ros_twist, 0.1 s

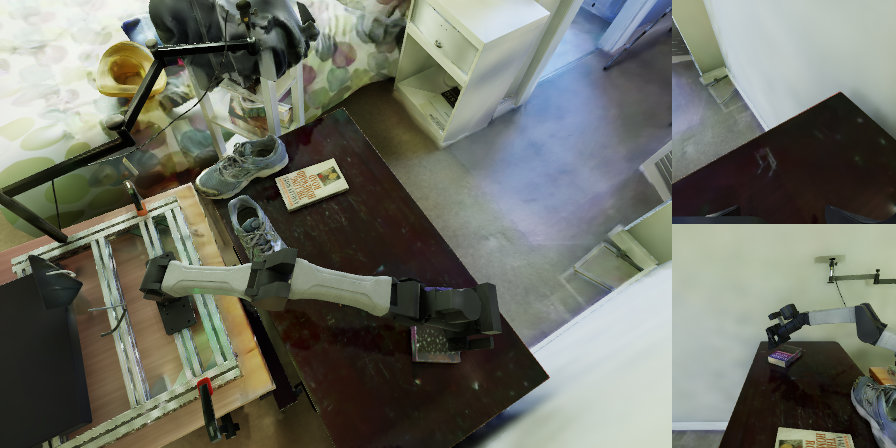R 586 -388 39, 72 -40 -56, -49 -87 0, 73. Camera 234 -416 932, 20 40 -90, 90 -44 0

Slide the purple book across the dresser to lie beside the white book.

twist: {linear: {x: -0.005, y: 0.004, z: -0.014}, angular: {x: 0.05, y: 0.03, z: 0.00}}
gripper: {position: 0.074}
